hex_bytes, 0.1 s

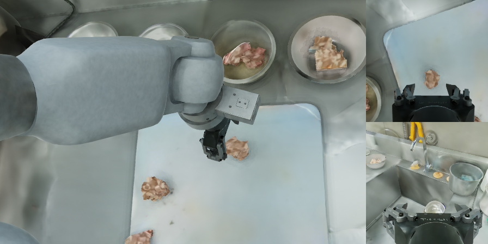R 615 634 94, -31 57 76, 92 -2 39, 102. L -157 782 251, 0 100 0, -36 0 -93, 70. Camera 873, -29 89 34, 95 31 0

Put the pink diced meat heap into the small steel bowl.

8008008008008008000007F57EF8BA8137F68C54E3
